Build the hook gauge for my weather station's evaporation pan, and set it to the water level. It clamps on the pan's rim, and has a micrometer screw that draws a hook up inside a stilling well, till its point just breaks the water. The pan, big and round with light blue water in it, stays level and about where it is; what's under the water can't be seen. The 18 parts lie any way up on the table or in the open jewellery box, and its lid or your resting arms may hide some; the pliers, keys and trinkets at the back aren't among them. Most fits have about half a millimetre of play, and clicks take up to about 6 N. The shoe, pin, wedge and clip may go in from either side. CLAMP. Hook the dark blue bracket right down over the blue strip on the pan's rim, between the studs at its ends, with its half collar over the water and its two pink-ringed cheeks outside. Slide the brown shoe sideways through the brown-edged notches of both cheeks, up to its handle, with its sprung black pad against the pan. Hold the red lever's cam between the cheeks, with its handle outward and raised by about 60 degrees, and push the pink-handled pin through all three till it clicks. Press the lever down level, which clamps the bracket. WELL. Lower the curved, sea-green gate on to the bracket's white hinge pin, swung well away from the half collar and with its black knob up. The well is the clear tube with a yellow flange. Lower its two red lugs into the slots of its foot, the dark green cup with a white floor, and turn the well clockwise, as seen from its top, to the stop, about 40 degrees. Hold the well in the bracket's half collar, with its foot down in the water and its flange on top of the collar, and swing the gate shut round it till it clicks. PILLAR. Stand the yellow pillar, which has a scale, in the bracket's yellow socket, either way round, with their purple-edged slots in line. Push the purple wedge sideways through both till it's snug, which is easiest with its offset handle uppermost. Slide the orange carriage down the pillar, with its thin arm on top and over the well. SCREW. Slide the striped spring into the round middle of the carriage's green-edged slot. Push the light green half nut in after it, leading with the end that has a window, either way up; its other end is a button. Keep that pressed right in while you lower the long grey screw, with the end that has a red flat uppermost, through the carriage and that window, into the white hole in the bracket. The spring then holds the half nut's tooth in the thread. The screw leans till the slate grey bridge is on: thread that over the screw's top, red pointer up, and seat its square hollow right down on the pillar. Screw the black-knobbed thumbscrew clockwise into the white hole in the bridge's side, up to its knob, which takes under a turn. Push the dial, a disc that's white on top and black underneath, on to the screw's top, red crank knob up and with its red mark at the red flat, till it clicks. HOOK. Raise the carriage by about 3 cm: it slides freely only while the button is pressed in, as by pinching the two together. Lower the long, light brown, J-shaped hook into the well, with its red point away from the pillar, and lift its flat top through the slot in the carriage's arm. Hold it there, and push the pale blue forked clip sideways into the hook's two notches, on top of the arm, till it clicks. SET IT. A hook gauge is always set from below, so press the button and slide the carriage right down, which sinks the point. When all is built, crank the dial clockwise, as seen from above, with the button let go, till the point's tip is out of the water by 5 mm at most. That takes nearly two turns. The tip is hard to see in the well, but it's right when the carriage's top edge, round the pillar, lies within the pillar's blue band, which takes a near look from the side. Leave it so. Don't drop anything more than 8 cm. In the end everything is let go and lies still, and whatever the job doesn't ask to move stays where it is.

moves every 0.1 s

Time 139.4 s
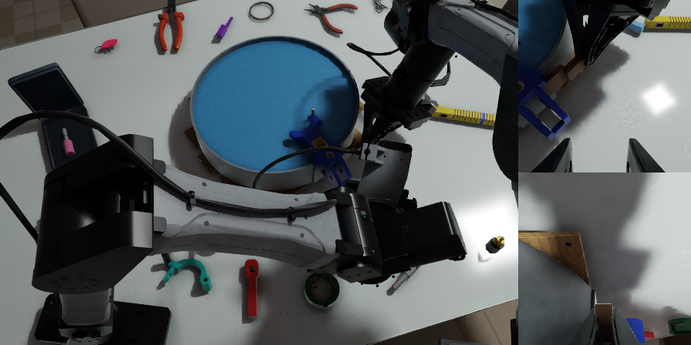C562 R533669356459587472560503420009 L530655329520561577597500475035

R497501497
R498501498
hold
hold
R497501497
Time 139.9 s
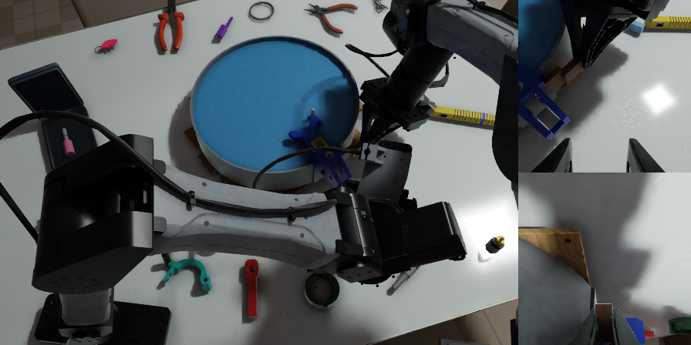C562 R533669355458587472560503420009 L530655329520561577597500475035

R494501495498500501491
R491501494
R491500494
R493500495
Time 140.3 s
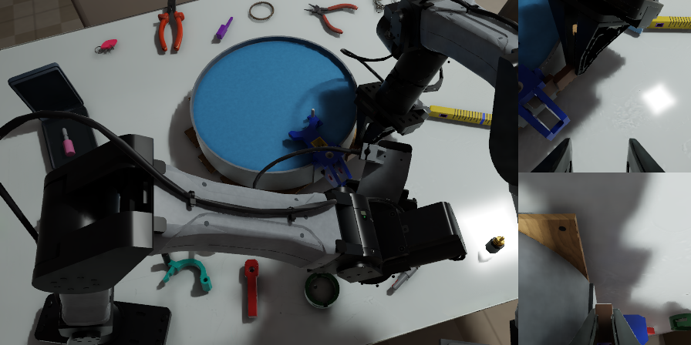C562 R530670353457585470560502420009 L530655329520561577597500475035

R495500496
R497500497
R496500497
R495499496
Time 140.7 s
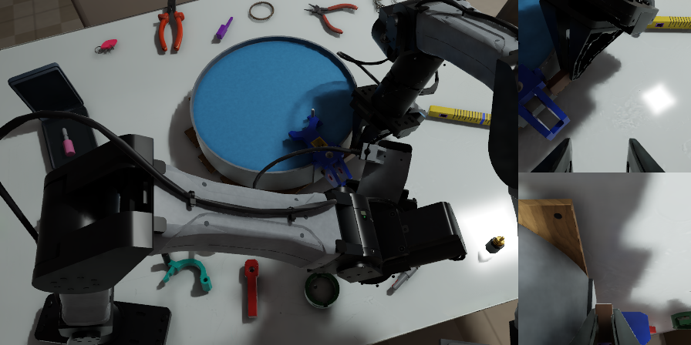C562 R528670352457585470560502420009 L530655329520561577597500475035

R494499495
R495499496
R498499498
hold
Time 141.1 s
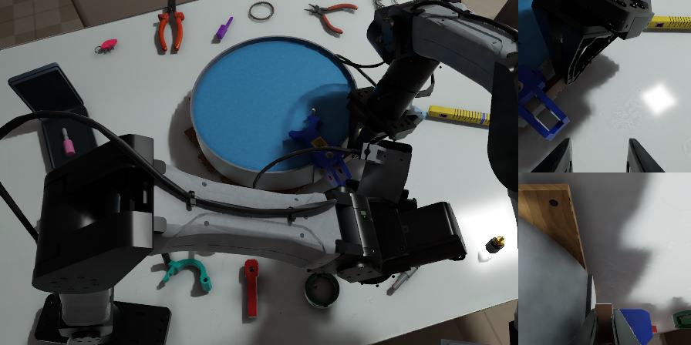C562 R527670351457585471560502420009 L530655329520561577597500475035

hold
hold
R499500499500500499514
R499500499500500500509
R499500499500500500506
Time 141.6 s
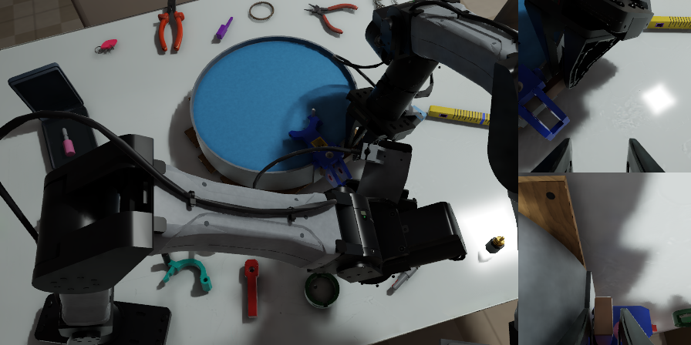C562 R526669350457585470560502420019 L530655329520561577597500475035

hold
R502502501
R502502501
R502502501
R502502501
R502502501
R502502501
R502501501
R501501501
hold
L493489509496503504500
L486478518492506509500
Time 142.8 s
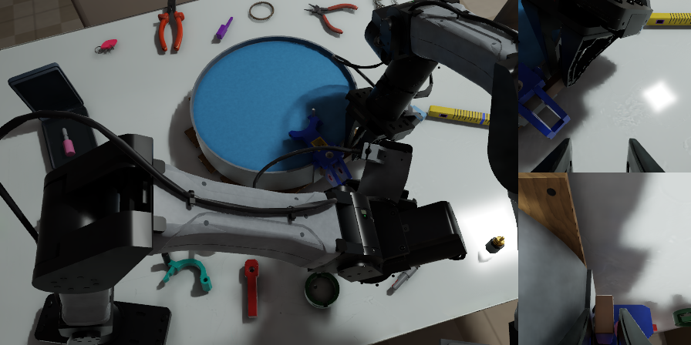C562 R526669350457585470560502420018 L529655330519564575596503474035

L480466523490511512500
L478453525489514510500
L475446519489518508500
L473448514488520508500
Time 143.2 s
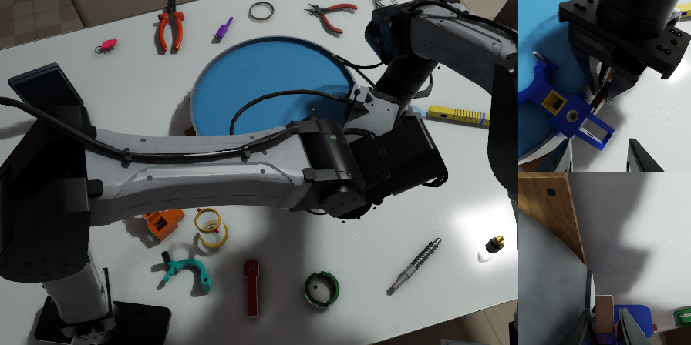C562 R526669350457585470560502420018 L522646338515573566593511466035

L468451509488522508500
L467451505488523506500
L478465500492518503500
L492477497496513499500
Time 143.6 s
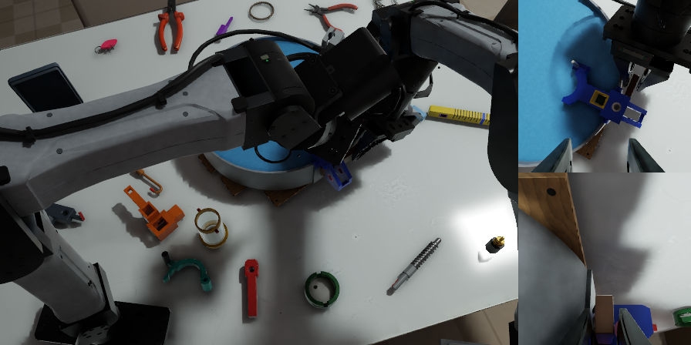C562 R526669350457585470560502420018 L511632342519582554586513450035

L499491494498509500500
L497496495498505500500
L496495497499503500500
L496495498
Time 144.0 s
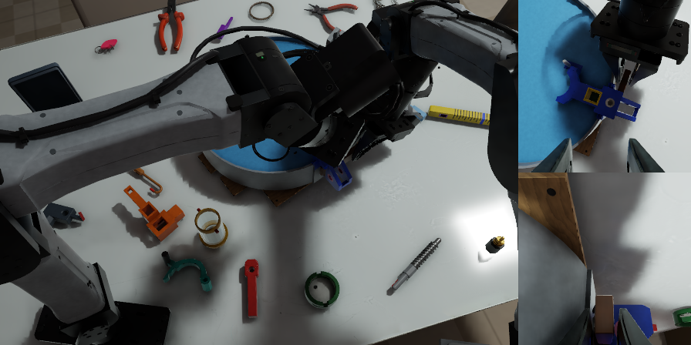C562 R526669350457585470560502420018 L512631340522584550582513444035

L496494499
L496494500
L497495500
L498499500
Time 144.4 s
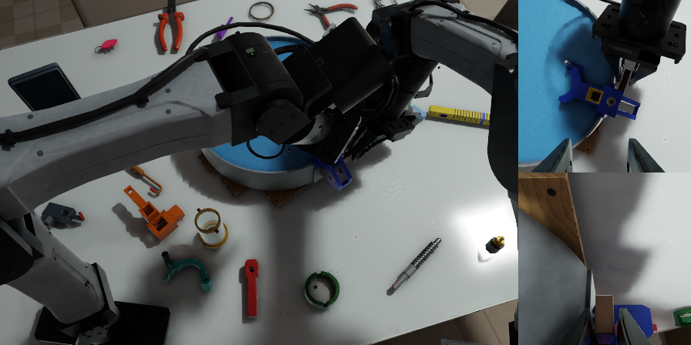C562 R526669350457585471560502420018 L511629340523583550581512443035

L500501500
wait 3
R505492503 L488503510500497499500
R510484506 L476505519500494498500
R512479509 L468508523500492498500
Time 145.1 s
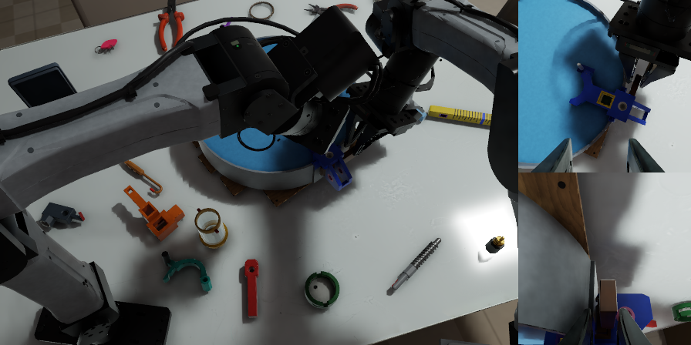C562 R526666351458586471560502420018 L508629343523583551584510446035

R512485508 L474509515500495500500
R507489503502499500500 L479511510499496500500
R501491498502497499500 L482512508499497500500
R499489496502497498500 L481512508499497500500
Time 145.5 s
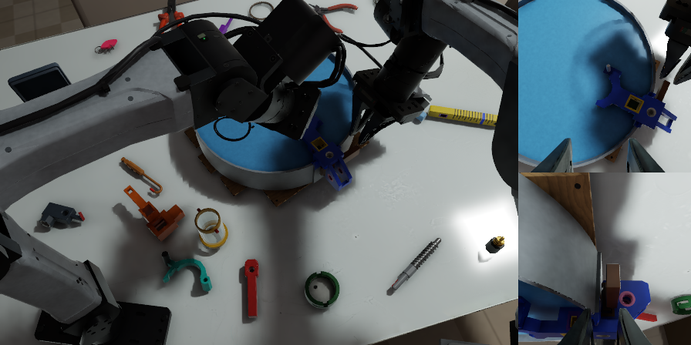C562 R528662354457586473559504420018 L500630349521582554588509453035

R498486496503497499500 L484510507499498501500
R497486496503497499500 L487510505499498501500
R496485495503497499500 L490510503
R496483496504497499500 L490510502499499500500
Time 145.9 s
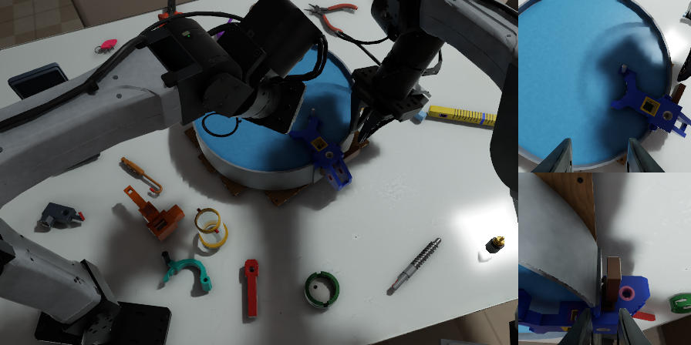C562 R528660354459587473561504421018 L495631352519582554589508456035

R496483496504498499500 L491509502
R497482496504498500500 L491508502500499500500
R497481496505498500500 L491509502
R498481497504498500500 L493509501
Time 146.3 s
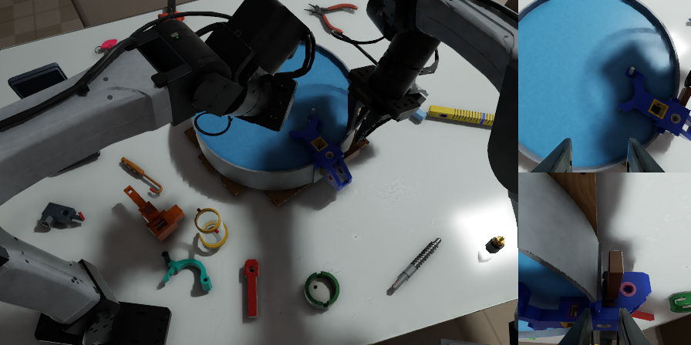C562 R527659353460587473562504422018 L492631354519581555590508458035

R498482497504499500500 L495508500
R499483497504499501500 L498508498
R499485497504499501500 L499508498
R499485497504499501500 L499508498
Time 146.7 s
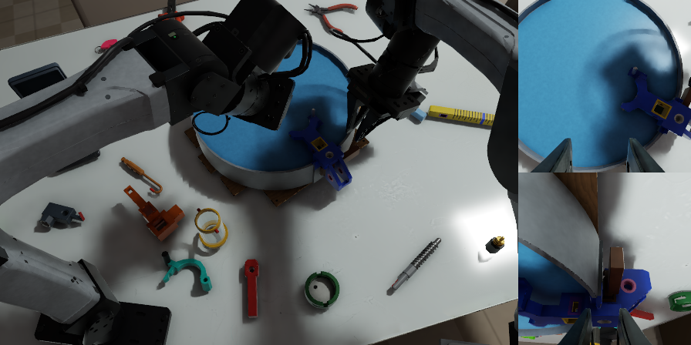C562 R526658353460588473562504422018 L492631354519581555590508458035

R499485497504499500500 L499508498
R499488497503499500500 L499506498
R500494497 L499503499
R501501497
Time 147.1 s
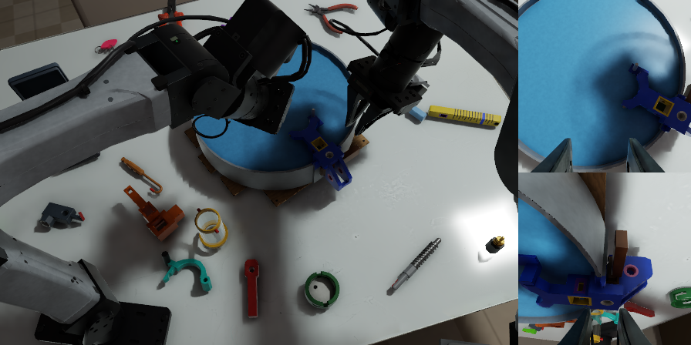C562 R526654353459588477563508423018 L492633353519582554590508457035

R502503497
R501503497
R501503497
R501502498
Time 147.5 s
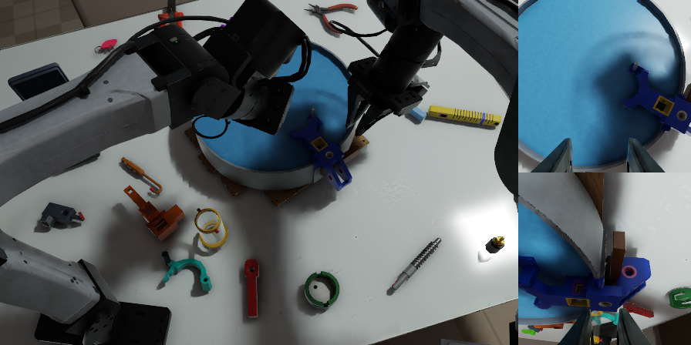C562 R526654353460588476563508423018 L492633353519582554590508457035

R501502498
hold
hold
R491497494503497498508 L487504506500496499495
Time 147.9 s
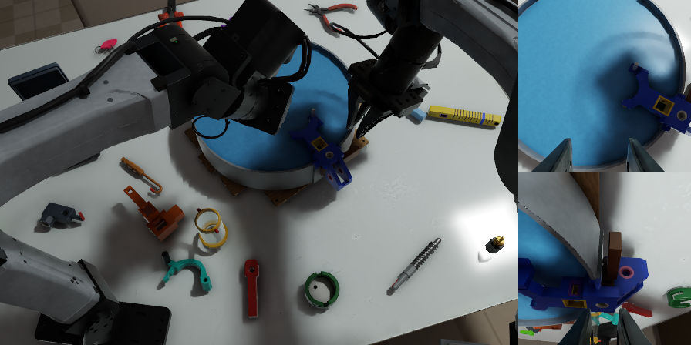C562 R526655352461588475563506423020 L491633354519582555590508457034

R482495488505493495508 L473507512500493499495
R475492483507491493500 L463509516501491499500
R481492488507494495500 L474506511501494499500
R485496489507495494500 L475507509501494499500
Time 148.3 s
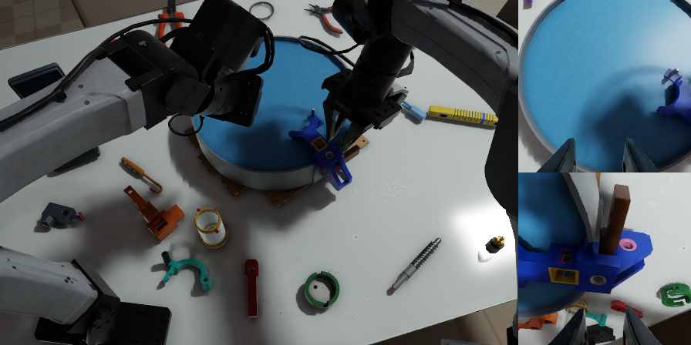C562 R518653346468592476571506430025 L481635358515580558594507467031

R484500487507494492500 L471510509500494499500
R482502484508493491500 L463512511500492499500
R484501488507494493500 L474508507500495499500
R487501488508494494500 L475509505501495499500
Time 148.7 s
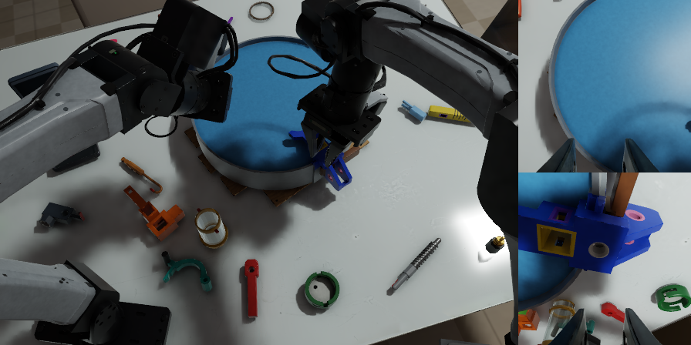C562 R512653340477595478578505437025 L470638362511580560597506475031

R486502488509494493500 L471511506501494499500
R484503484509493492500 L463515506501492499500
R486501488507495494500 L474511504500495499500
R488503488508495494500 L474511502500495499500
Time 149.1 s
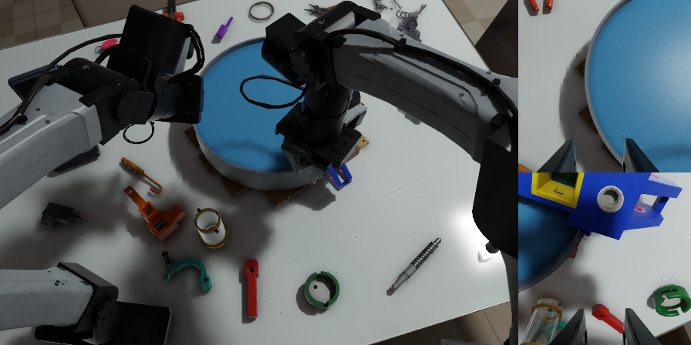C562 R506655333485598484584504446025 L458642364507578562599504485031

R487504487510494494500 L471512502501494499500
R486504483511493493500 L463516502501492499500
R488502487509495494500 L474512501500495500500
R489502488509495495500 L475513499500495500500
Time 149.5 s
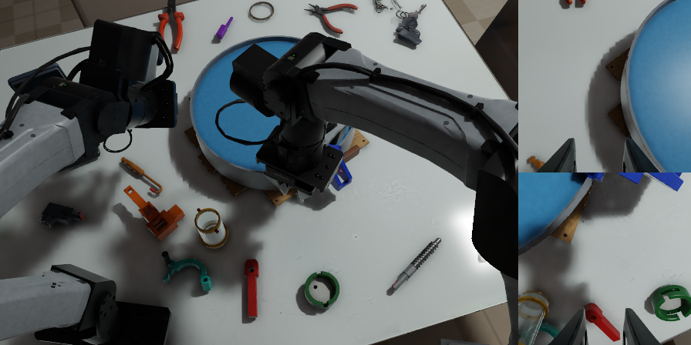C562 R501656327492599491589503454025 L447646365501576565600503494031

R488504487511494495500 L472514499501494499500
R487505483512493494500 L464518497501492499500
R489502486509495496500 L475514497500495500500
R491502488510495496500 L477515496500495500500
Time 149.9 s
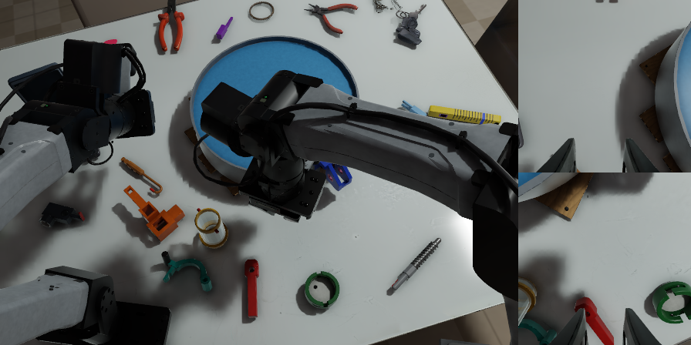C562 R497658319498600499593502463025 L436650364496575567600502504031

R490503486512495497500 L473516496501494500500
R488505482513493496500 L465519493501491500500
R490503486510495497500 L476515494500494500500
R492503488511496497500 L477515493500495500500
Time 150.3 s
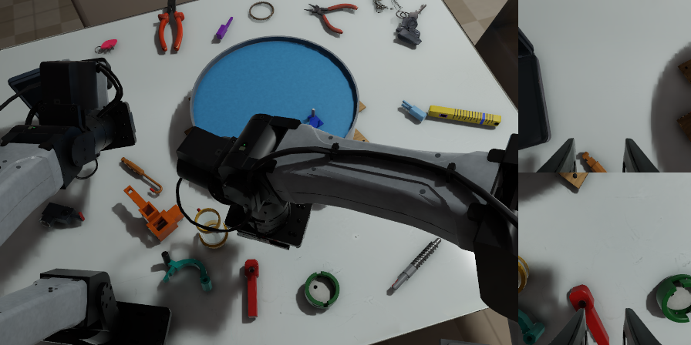C562 R493660312501600508596502472025 L425655362489573568599502514031

R491503487512495498500 L473516493501494500500
R490504483514493498500 L466521490501492500500
R491502487511495498500 L478517492500495500500
R493502487511495498500 L479518491499495500500
